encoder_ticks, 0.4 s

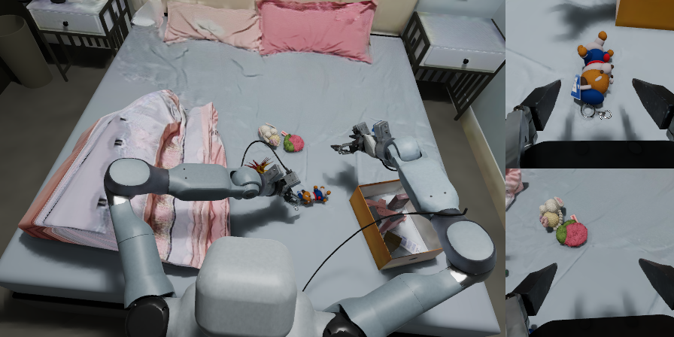R joints -122 -36 77 71 93 -24 -32, 706 -306 180, 61 46 -64, 60 -80 0, 96. L joints 136 66 -93 -101 -105 19 -5, 513 -166 93, 33 -69 -64, -91 -42 0, 80. Camera -95 -9 1115, 56 3 -83, 8 -100 2
662,1643,2924,2860,3107,1779,1688,96,3594,2795,989,903,853,2259,1987,80

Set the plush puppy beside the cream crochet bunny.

714,1666,2870,2855,3097,1785,1644,96,3594,2795,990,903,853,2260,1987,80
